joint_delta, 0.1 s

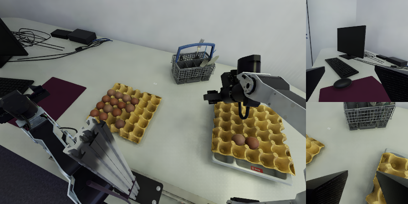R joints 14 87 67 -35 -8 -11, 378 -174 179, 49 27 -83, 46 -89 -2, 49. L joints 74 18 4 14 2 -3, 89 539 225, 34 94 -2, 94 -34 2, 88. Camera -61 -66 627, 58 22 -79, 35 -94 0

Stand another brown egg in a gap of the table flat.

R417375375487518522499
